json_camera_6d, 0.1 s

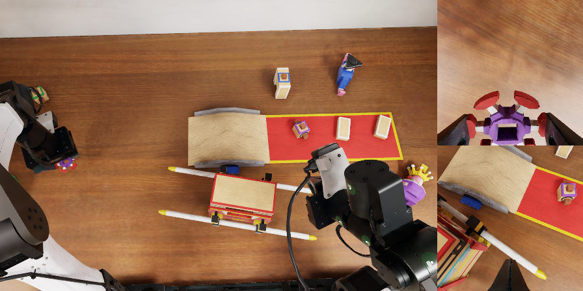R 178 71 604, -28 -28 92, 91 -39 16, 0. L -379 37 765, 1 40 92, 89 -42 17, 55. Camera 793, 0 -36 -93
{"right": {"position": [0.178, 0.071, 0.604], "rotation": [-0.314, -0.876, -0.367, 0.906, -0.392, 0.160], "gripper": 0.000}, "left": {"position": [-0.379, 0.037, 0.765], "rotation": [-0.455, -0.815, 0.357, 0.890, -0.421, 0.173], "gripper": 0.055}}

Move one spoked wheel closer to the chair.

{"right": {"position": [0.178, 0.071, 0.603], "rotation": [-0.315, -0.875, -0.367, 0.906, -0.393, 0.160], "gripper": 0.000}, "left": {"position": [-0.336, 0.081, 0.741], "rotation": [-0.446, -0.829, 0.336, 0.895, -0.415, 0.165], "gripper": 0.014}}
